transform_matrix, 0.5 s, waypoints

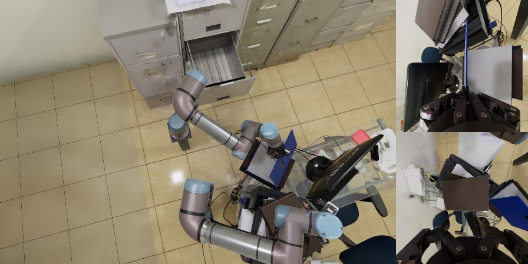R 482 -412 1336, 28 -24 -93, -1 97 -25, 88. L 562 -83 1095, 42 -41 -81, -58 57 -59, 4. Camera 39 -107 2306, 6 23 -97, 97 -26 0
right matrix: -0.960 -0.009 0.280 0.482 -0.077 0.969 -0.235 -0.412 -0.269 -0.247 -0.931 1.336; gripper: 0.088
left matrix: -0.698 -0.578 0.422 0.562 -0.716 0.568 -0.407 -0.083 -0.004 -0.586 -0.810 1.095; gripper: 0.004

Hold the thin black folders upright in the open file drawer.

right matrix: -0.959 -0.013 0.284 0.481 -0.083 0.968 -0.236 -0.413 -0.272 -0.250 -0.929 1.336
left matrix: -0.699 -0.570 0.432 0.561 -0.715 0.560 -0.418 -0.082 -0.004 -0.601 -0.799 1.082; gripper: 0.030
